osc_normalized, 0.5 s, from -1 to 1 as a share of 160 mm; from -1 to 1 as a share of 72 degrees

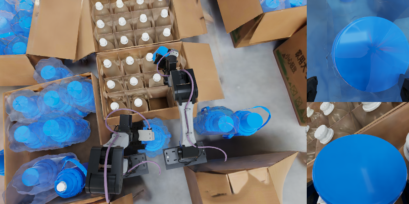R 587 -161 382, 86 7 -50, -22 -84 -50, 88. L 128 37 426, -4 -49 -87, -99 10 -2, 89. Camera 83 -5 1397, 22 -4 -97, -18 -98 0

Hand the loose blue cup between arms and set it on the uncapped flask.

[-0.044, -0.049, 0.169, 0.000, 0.000, 0.000, -0.05, 0.187, 0.026, 0.458, -0.011, -0.006, -0.001, -1.00]
